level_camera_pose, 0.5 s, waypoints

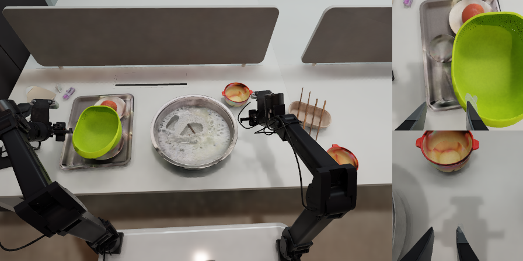R 251 767 560, -12 74 66, 99 2 15, 26. L -459 688 431, 2 82 57, 100 0 -3, 43. Camera 915, 1 84 54, 100 -2 0
R563692390488574566599502515026 L385672358502582557600500497043

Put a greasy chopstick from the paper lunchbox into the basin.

R610697399509579560598502482026 L385672358502582557600500497044
